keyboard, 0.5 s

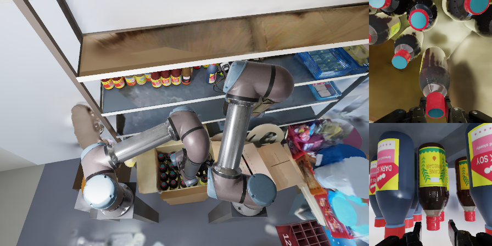R 255 820 892, 1 14 99, -100 0 1, 41. L 146 1368 359, 32 87 -38, 76 0 65, 28. Camera 980, 0 87 50, 100 0 0

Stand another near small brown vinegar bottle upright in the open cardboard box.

R> d1 w20 L> f29 x28
